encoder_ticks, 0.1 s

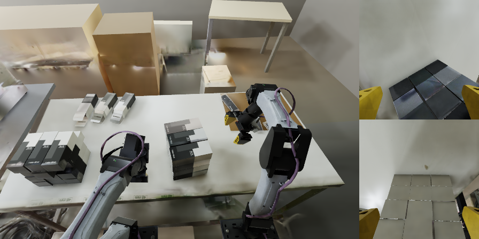R joints -10 111 104 -88 -24 70, 354 -221 179, -1 42 -91, -99 -15 -5, 93. L joints -15 58 46 -47 -3 -100, 249 169 156, 51 -8 -86, 86 -6 51, 93. Camera -95 42 810, 65 -4 -76, -7 -100 -1
1939,3315,3231,1050,1772,2845,93,1872,2710,2575,1512,2014,911,93

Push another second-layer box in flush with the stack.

1939,3315,3231,1050,1772,2845,94,1971,2836,2706,1400,2181,944,94
